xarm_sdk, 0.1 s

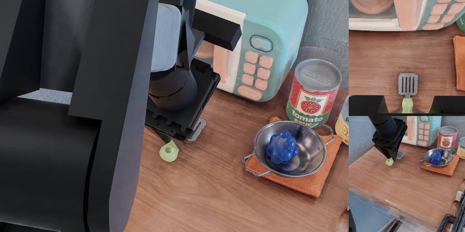R 326 113 33, 43 1 -90, 2 -100 0, 17. Camera -38 -114 587, 55 34 -76, 53 -85 0
arm.set_servo_cartesian([326.4, 112.8, 32.9, -179.9, -25.2, 0.8])
arm.set_gripper_position(194)

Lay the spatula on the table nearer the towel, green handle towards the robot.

arm.set_servo_cartesian([323.2, 110.9, 20.1, -180.3, -24.0, 1.2])
arm.set_gripper_position(0)
